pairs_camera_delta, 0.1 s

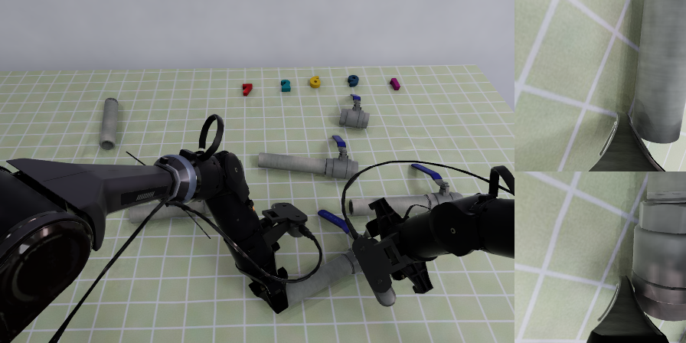R 202 133 562, -16 32 93, -40 -88 23, 43. L 26 192 514, 37 85 36, 35 23 -91, 42. Camera 551, -2 -62 -78

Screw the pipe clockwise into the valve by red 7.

R: position x=+0 y=+0 z=+0 grip=-12 | L: position x=+2 y=+2 z=+0 rotation rx=-2.6 ry=+1.7 rz=-0.5 grip=-4
